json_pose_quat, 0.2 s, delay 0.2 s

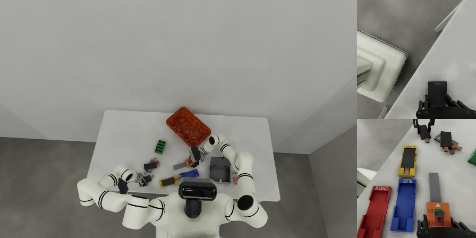R 344 -21 18, -12 41 -91, 96 29 0, 48. L 221 288 19, 11 -16 -98, 86 51 1, 40. Camera -90 48 1405, 48 1 -87, 0 -100 -1
{"right": {"position": [0.344, -0.021, 0.018], "rotation": [0.174, -0.580, -0.785, -0.129], "gripper": 0.048}, "left": {"position": [0.221, 0.288, 0.019], "rotation": [0.085, 0.494, 0.864, -0.043], "gripper": 0.040}}

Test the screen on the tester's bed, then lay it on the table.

{"right": {"gripper": 0.035}, "left": {"position": [0.216, 0.291, 0.018], "rotation": [0.078, 0.495, 0.865, -0.042], "gripper": 0.029}}
